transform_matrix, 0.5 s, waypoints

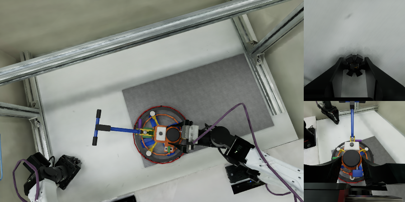R 233 -13 151, 38 89 -27, 92 -38 3, 62. L 236 414 27, 0 1 -100, -79 -61 -1, 39. Camera 233 70 956, 18 -5 -98, -28 -96 0
right matrix: 0.074 0.922 0.379 0.233 0.258 -0.385 0.886 -0.013 0.963 0.032 -0.267 0.151; gripper: 0.062
left matrix: 0.608 -0.794 0.004 0.236 -0.794 -0.608 0.009 0.414 -0.004 -0.008 -1.000 0.027; gripper: 0.039

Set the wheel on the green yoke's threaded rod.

right matrix: 0.074 0.922 0.379 0.233 0.258 -0.385 0.886 -0.012 0.963 0.032 -0.266 0.151; gripper: 0.021
left matrix: 0.559 -0.819 0.130 0.276 -0.829 -0.548 0.115 0.414 -0.023 -0.172 -0.985 0.087; gripper: 0.000
